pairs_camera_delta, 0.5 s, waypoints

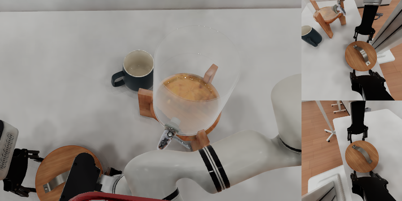R -106 199 698, -35 25 90, 30 -89 36, 59. L -264 167 709, 38 38 84, -11 93 -36, 59. Camera 770, 0 -38 -93

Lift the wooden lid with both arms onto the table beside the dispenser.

R: position x=-16 y=-1 z=+0 rotation rx=+0.8 ry=-3.2 rz=+0.4 | L: position x=+14 y=+8 z=+4 rotation rx=-1.1 ry=+1.8 rz=-0.6
